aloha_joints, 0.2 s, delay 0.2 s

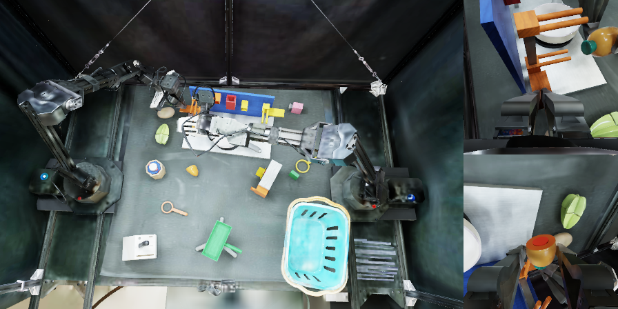R joints -15 34 -20 -16 44 81, 192 126 107, 32 45 -84, -13 89 43, 35. L joints 65 18 21 -55 59 117, 295 164 76, -24 -67 -70, -94 35 -1, 0. Camera -192 -20 1043, 30 0 -95, 3 -100 1
[1.135, 0.314, 0.366, -0.953, 1.034, 2.045, 0.00, -0.267, 0.592, -0.344, -0.272, 0.770, 1.415, 0.57]

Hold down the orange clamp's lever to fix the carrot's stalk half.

[1.133, 0.316, 0.368, -0.939, 1.039, 2.035, 0.00, -0.380, 0.605, -0.435, -0.185, 0.809, 1.261, 0.00]
